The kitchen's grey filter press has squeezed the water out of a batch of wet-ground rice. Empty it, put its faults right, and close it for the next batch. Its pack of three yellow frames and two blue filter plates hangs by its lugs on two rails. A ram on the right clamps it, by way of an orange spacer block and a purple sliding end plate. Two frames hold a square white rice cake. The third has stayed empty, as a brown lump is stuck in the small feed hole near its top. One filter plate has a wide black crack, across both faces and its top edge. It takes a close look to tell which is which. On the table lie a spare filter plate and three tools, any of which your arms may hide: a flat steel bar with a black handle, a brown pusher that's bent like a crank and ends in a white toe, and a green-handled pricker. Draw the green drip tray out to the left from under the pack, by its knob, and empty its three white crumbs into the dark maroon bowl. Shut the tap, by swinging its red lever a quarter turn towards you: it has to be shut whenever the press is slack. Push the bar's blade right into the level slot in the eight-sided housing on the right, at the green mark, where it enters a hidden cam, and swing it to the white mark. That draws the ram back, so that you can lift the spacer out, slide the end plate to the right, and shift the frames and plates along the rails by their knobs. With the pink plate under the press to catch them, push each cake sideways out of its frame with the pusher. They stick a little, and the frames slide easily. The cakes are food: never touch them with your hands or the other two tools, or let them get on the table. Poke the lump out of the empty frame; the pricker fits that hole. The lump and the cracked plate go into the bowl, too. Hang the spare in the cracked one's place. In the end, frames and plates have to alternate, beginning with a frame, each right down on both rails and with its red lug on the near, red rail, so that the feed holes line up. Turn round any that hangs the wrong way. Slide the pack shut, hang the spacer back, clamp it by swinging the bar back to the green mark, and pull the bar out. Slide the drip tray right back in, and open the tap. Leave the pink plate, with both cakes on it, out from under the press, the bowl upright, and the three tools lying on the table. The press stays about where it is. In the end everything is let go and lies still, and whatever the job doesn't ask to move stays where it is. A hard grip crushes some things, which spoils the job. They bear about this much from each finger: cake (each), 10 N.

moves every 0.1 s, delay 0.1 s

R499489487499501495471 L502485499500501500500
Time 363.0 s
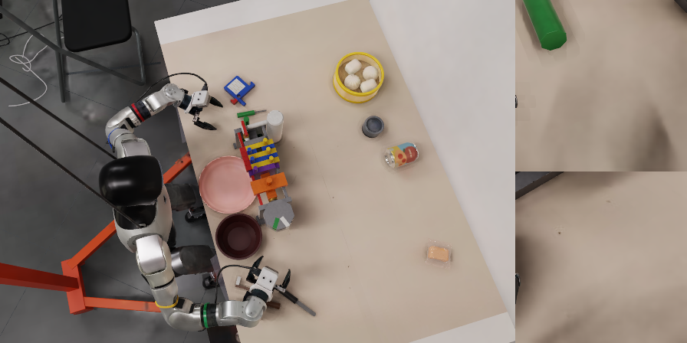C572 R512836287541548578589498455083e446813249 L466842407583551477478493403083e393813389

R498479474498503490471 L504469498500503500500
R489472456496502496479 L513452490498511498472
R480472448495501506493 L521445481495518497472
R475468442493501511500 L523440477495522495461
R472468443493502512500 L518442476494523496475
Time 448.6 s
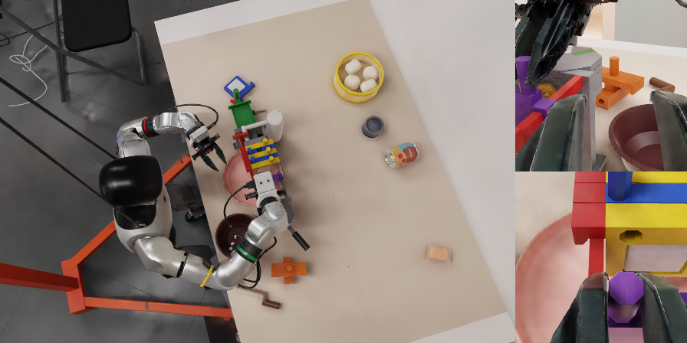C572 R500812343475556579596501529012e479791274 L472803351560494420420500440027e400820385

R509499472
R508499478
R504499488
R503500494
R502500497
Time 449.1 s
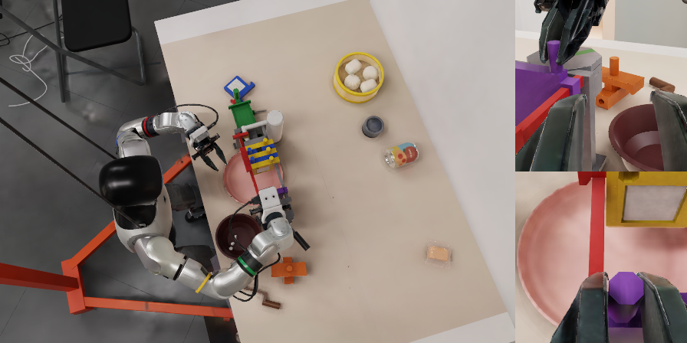C572 R502812335475556579595501530012e478790269 L472803351560494420420500440027e400820385

R502499498
R501499498
R501500498
R501500498
hold
hold
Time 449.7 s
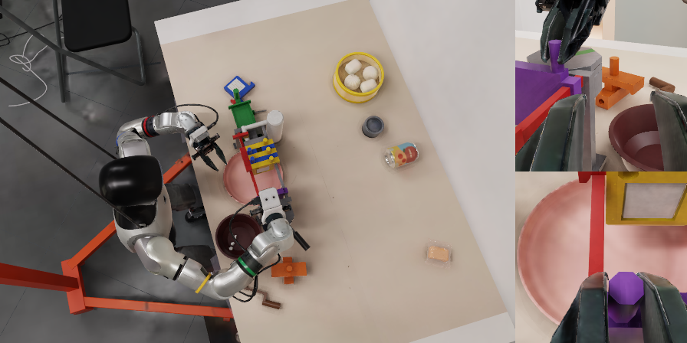C572 R502812335475556579596501530012e478790269 L472803351560494420420500440027e400820385

hold
R500500500500500500514
R500500500500500500512
R500493500500500500508
R500484500
R500476499
R499471498502499499500
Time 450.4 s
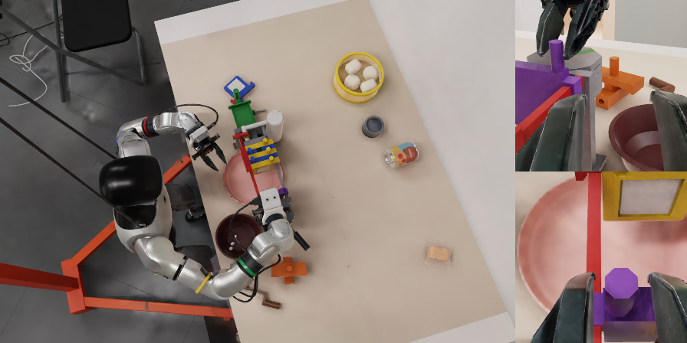C572 R503809334476558578596501528022e476789266 L472803351560494420420500440027e400820385

R496474476503499490508
R493478454504499482508
R485488441501496475513
R479493444499491472509
R478508446491488472506
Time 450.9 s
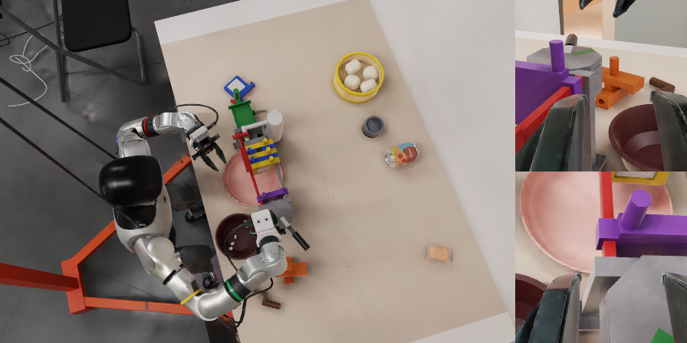C572 R501804312492563577594480527038e467783254 L472803351560494420420500440027e400820385

R476519454486484472500e459478476
R481529458481483473500e466476485
R483536461479483476500
R491535459478484478500
R497531453476485478500
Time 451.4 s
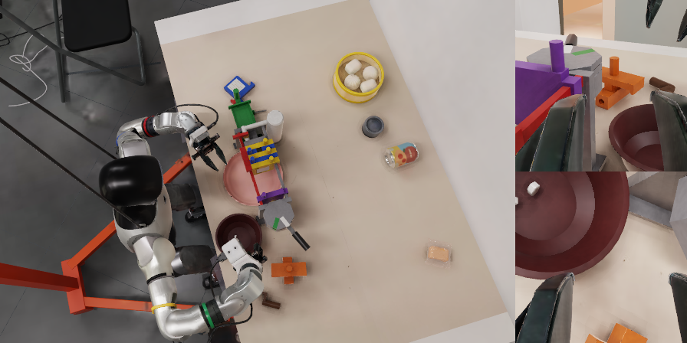C572 R494817289508585552570458557039e452775244 L472803351560494420420500440027e400820385

R510523447476485478500
R519520440475486480500
R526522442473484486500
R527526445471483493500
R528528453470482498500
